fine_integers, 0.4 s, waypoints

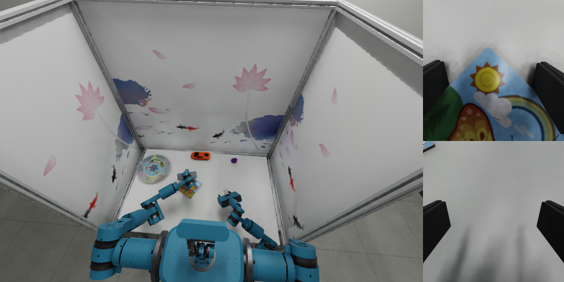R 440 -100 86, 60 26 -76, 41 -91 1, 72. L 597 200 17, 42 9 -90, 23 -97 0, 72. Camera -83 -29 1294, 65 4 -76, 8 -100 1
44044,-9962,8635,-27652,-5923,-10251,7200,59700,20010,1684,-29999,-3488,-6736,7200

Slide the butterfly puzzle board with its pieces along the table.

44038,-9978,8625,-27659,-5922,-10246,7200,57961,19824,1513,-30004,-3466,-6755,7200
